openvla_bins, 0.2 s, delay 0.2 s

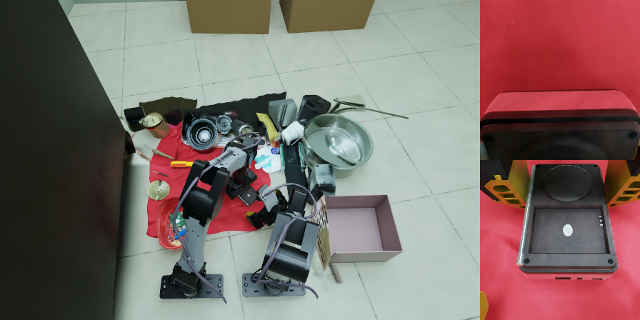R 73 165 1035, -56 -16 81, 72 -58 38, 94. L 2 113 1095, 1 56 83, 72 -58 38, 69. Camera 997, -2 -54 -84

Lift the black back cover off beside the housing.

128 128 128 128 128 128 255 126 124 128 128 128 128 238
